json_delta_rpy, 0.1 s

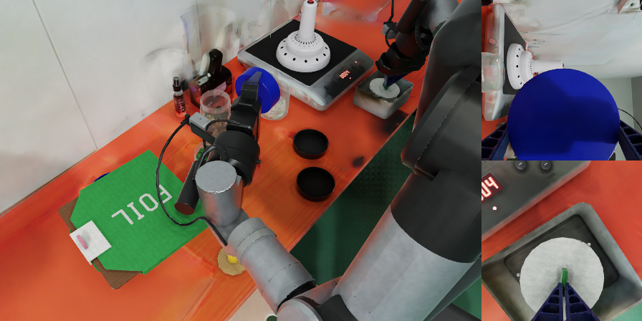R 226 -406 69, 26 -22 -94, -65 -76 0, 5. L 396 -8 222, 42 -91 0, 0 0 100, 96. Camera 42 528 772, 38 -51 -77, -80 -59 0

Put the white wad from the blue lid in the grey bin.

{"right": {"position": {"x": 0.1, "y": 0.2, "z": 1.1}, "rotation": {"roll": 0.0, "pitch": -0.1, "yaw": 0.1}, "grip": 0.21}, "left": {"grip": 0.76}}
